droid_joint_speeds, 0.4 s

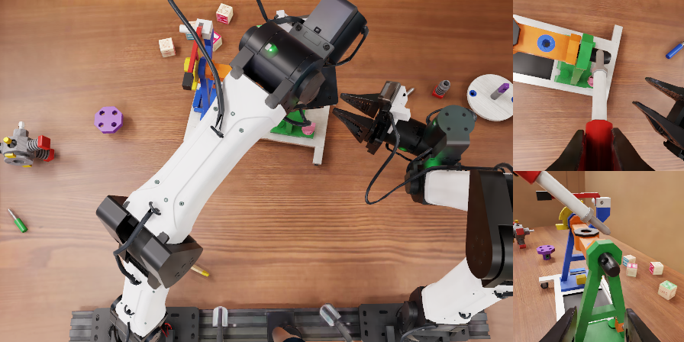R joints -4 105 33 69 -65 -3, 380 -120 176, 48 88 -1, 88 -48 1, 31. L joints -43 118 133 -82 -8 -43, 359 -39 271, 39 -17 -90, 0 -98 19, 17. Camera 37 35 886, 30 0 -95, -1 -100 -1

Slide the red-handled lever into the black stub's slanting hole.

[0.00, 0.00, 0.00, 0.00, 0.00, 0.00, 0.68, 0.00, 0.04, 0.06, -0.03, 0.00, 0.00, 0.97]
